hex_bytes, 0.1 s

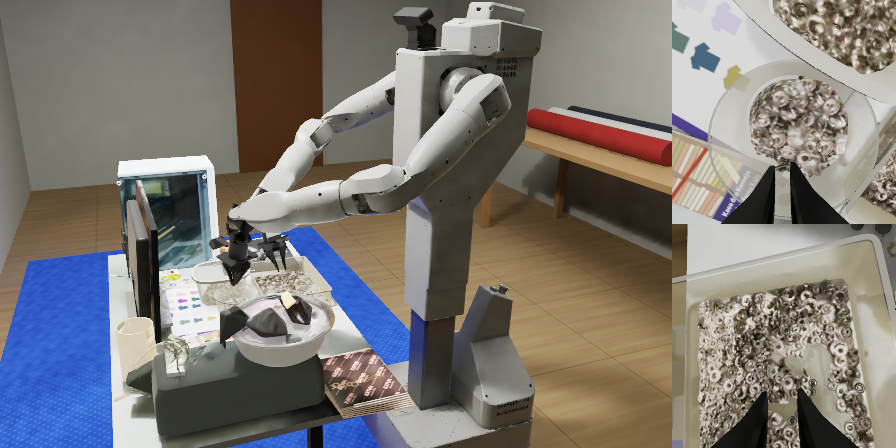R -174 792 1766, 32 80 -51, -94 20 -27, 19. L -300 773 1625, -17 98 13, 64 1 77, 9. Base. Camera 893, 0 34 94, 100 0 0

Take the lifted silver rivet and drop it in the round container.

8127FB81A7DE79D748C677F880D80A7F37FE801F29800800800
